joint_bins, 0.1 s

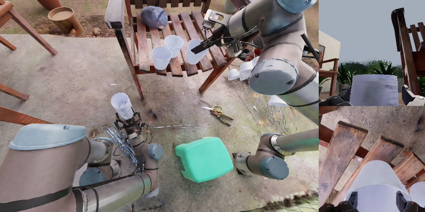R joints -39 -100 -71 -65 82 12, 571 -61 492, 46 35 -81, -60 80 1, 67. L joints -2 -79 135 -17 -30 -34, 357 338 263, 88 35 31, 38 -93 -2, 88. Camera 136 154 844, 38 -4 -93, -5 -100 3

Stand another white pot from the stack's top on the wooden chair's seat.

128 128 126 130 128 128 254 128 128 128 128 128 128 255
